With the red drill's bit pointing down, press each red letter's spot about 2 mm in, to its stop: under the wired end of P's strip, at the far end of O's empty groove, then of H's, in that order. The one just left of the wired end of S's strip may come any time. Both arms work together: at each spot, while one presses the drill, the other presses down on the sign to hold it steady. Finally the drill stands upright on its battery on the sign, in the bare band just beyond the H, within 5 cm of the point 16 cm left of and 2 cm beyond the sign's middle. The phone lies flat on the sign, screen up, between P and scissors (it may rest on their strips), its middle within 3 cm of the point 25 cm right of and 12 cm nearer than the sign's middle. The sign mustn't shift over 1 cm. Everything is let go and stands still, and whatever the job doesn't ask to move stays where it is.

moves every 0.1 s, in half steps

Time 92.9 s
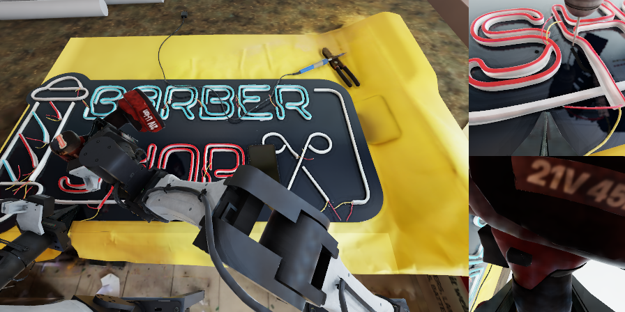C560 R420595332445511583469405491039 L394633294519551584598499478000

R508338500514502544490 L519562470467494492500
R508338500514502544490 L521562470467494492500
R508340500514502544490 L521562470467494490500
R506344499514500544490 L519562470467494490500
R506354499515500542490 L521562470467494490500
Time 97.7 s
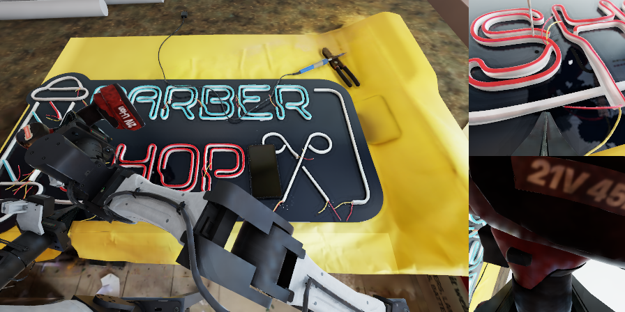C560 R409589332452510587470405495039 L394633294519551584598499478000

R498530501 L521562470467494490500
R498534501 L521562470467494492500
R498538501497500497490 L521562470467494492500
R498540501 L519562470467494492500
R498540501 L521562470467494490500
R496540501 L521562470467494490500
R496540499 L521562470467494492500
R496540501 L521562470467494492500
R498536501 L519562470467494490500
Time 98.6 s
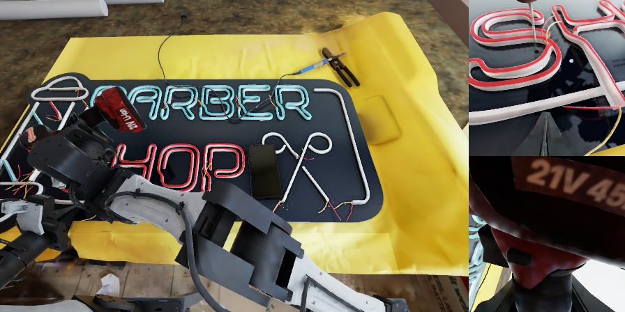C560 R409592332453512587468405496039 L394633294519551584598499478000

R498526501 L519562470467494490500
R498510500 L519562470467494492500
L521562470467494492500
L521562470467494490500
R505528497497500487490 L521562470467494490500
R509558496493500476490 L521562470467494492500
R512570495493500470490 L519562470467494492500
R518598494487500458490 L521562470467494492500
R525628489484498447490 L521562470467494490500
R527640490483498442490 L521562470467494490500
R527644488481498442490 L521562470467494492500
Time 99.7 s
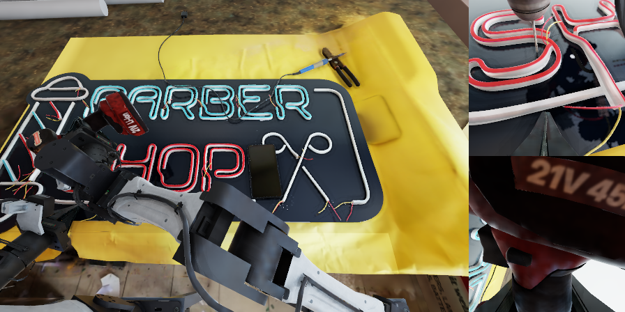C560 R409595332453514587468405498039 L394633294519551584598499478000

R528642486483498442490 L521562470467494492500
R528640486483498441490 L521562470467494490500
R528644486482498438490 L519562470467494490500
R530642487482498438490 L521562470467494492500
R530642487482498438490 L521562470467494492500
R529642488482498438490 L519562470467494492500
R529644488482498438490 L519562470467494490500
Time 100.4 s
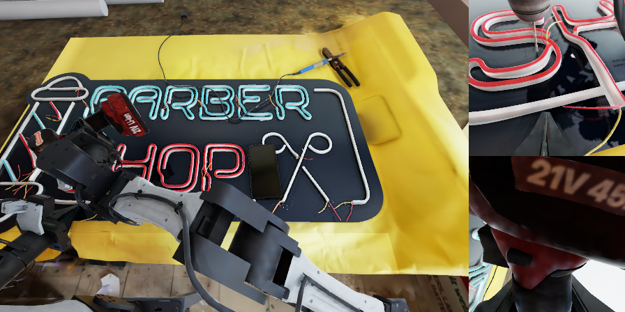C560 R409596332453514587469405498039 L394633294519551584598499478000

R530642487482498438490 L521562470467494490500
R528642486482498438490 L521562470467494492500
R526640488482498438490 L519562470467494492500
R525638489482498436490 L521562470467494490500
R525636489482498436490 L521562470467494492500
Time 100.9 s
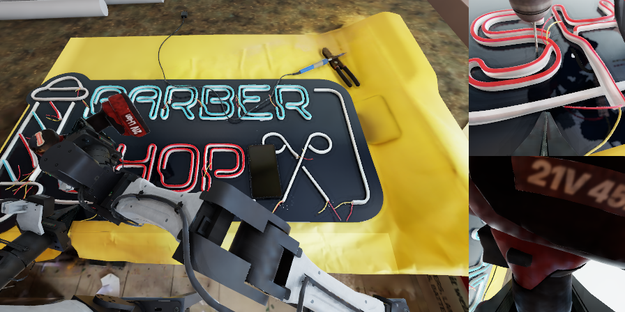C560 R409596332453512587470405497039 L394633294519551584598499478000

R523632489482498438490 L521562470467494492500
R525632489482498438490 L521562470467494490500
R523632489481498440490 L519562470467494490500
R525630489481498440490 L519562470467494492500
R525630489479500442490 L521562470467494492500
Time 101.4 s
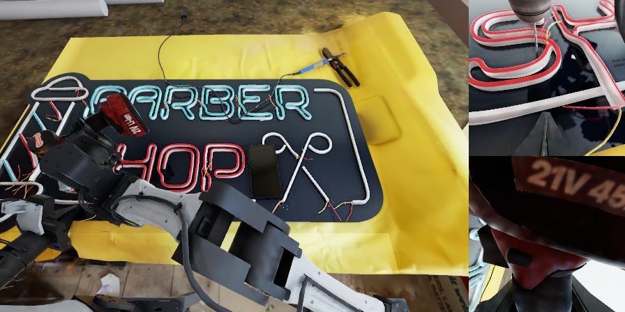C560 R409595332452511587470405495039 L394633294519551584598499478000

R516606493482500453490 L521562470467494492500
R509582496485500466490 L521562470467494490500
R504552499489500477490 L521562470467494490500
R500522502493500488490 L521562470467494492500
R498518501494502490490 L519562470467494492500
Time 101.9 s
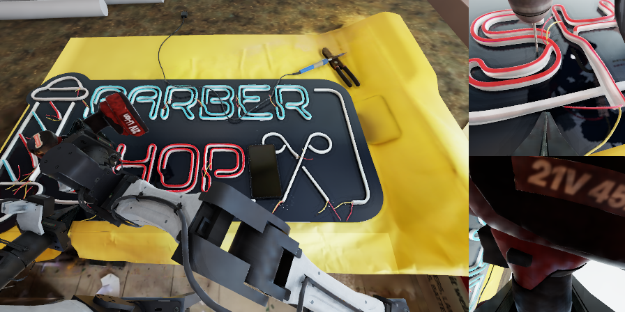C560 R409595331452511587469405494039 L394633294519551584598499478000

R498490501498502501490 L519562470467494492500
R495462503502502511490 L519562470467494492500
R497440505504502519490 L521562470467494490500
R499412504504502526490 L519550474471496493500
R503384505506502534490 L516538477475496494500
